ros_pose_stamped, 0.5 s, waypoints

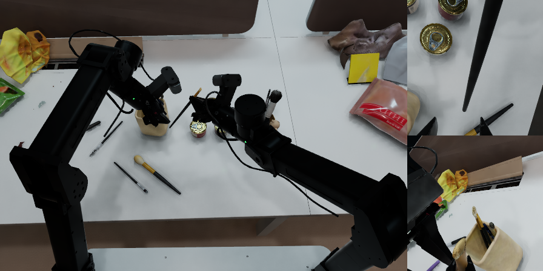R 408 28 226, 65 73 -19, 48 -60 -64, 6. L 387 108 177, -6 -52 -85, -88 -37 29, 31. Camera -10 7 849, 45 0 -89, -1 -100 0
right_pose: {position: {x: 0.4085, y: 0.0280, z: 0.2260}, orientation: {x: -0.771, y: -0.051, z: -0.452, w: 0.445}}
right_gripper: {position: 0.0060}
left_pose: {position: {x: 0.3871, y: 0.1076, z: 0.1774}, orientation: {x: 0.820, y: -0.504, z: 0.116, w: 0.247}}
left_gripper: {position: 0.0309}

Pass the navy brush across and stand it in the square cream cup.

right_pose: {position: {x: 0.4350, y: 0.1182, z: 0.2674}, orientation: {x: -0.809, y: -0.153, z: -0.518, w: 0.231}}
right_gripper: {position: 0.0000}
left_pose: {position: {x: 0.4097, y: 0.2107, z: 0.1413}, orientation: {x: 0.875, y: -0.448, z: 0.086, w: 0.162}}
left_gripper: {position: 0.0318}
